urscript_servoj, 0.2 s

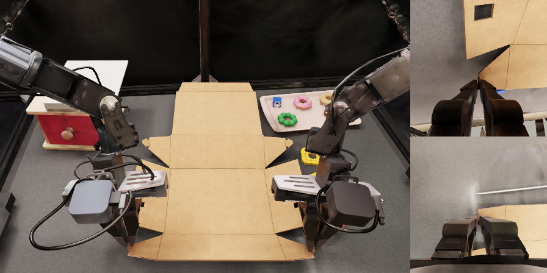R joints -6 7 39 39 45 -118, -59 -136 43, -45 12 -89, 12 99 7, 3. L joints 12 5 38 -33 55 128, -32 154 48, -46 -7 -88, -3 -100 9, 2. Camera -314 55 530, 73 -6 -69, -8 -100 0
servoj([-0.1082, 0.1262, 0.6772, 0.6741, 0.7855, -2.0660]) # right
rq_move(245) # right
servoj([0.2044, 0.0834, 0.6661, -0.5834, 0.9526, 2.2270]) # left
rq_move(245) # left

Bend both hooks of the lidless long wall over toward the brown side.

servoj([-0.1097, 0.2380, 0.4939, 0.5365, 1.0165, -1.9577]) # right
rq_move(255) # right
servoj([0.1620, 0.1965, 0.4970, -0.4415, 1.1467, 2.0990]) # left
rq_move(255) # left
